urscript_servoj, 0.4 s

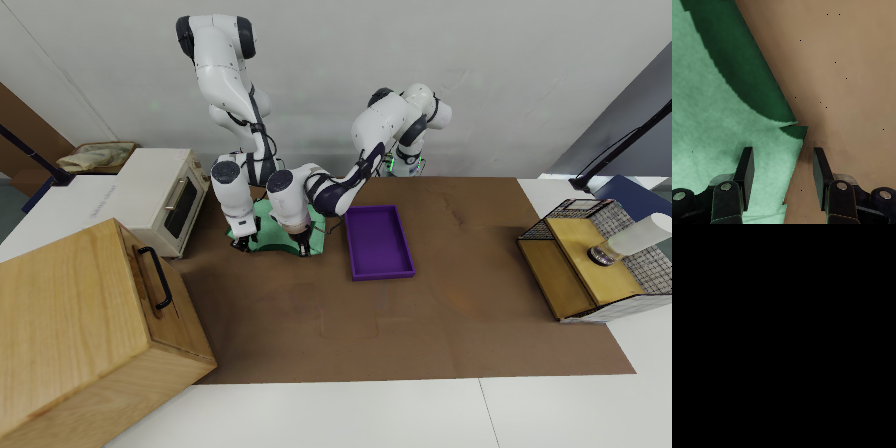R joints 24 12 -15 -126 0 138 -56, 557 -301 16, 6 -6 -100, 92 -39 7, 45. L joints -33 56 -23 -54 25 101 34, 590 -93 28, 3 14 -99, -99 -10 -4, 31. Camera 1017 -31 799, -58 4 -82, 2 100 4
servoj([0.4135, 0.2087, -0.2669, -2.2054, 0.0050, 2.4146, -0.9785]) # right
rq_move(127) # right
servoj([-0.5801, 0.9688, -0.4045, -0.9477, 0.4367, 1.7586, 0.5856]) # left
rq_move(167) # left

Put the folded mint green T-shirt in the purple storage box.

servoj([0.4175, 0.2356, -0.2678, -2.1884, -0.0074, 2.4173, -0.9671]) # right
rq_move(126) # right
servoj([-0.5919, 0.9929, -0.3896, -0.9445, 0.4520, 1.7884, 0.5484]) # left
rq_move(169) # left
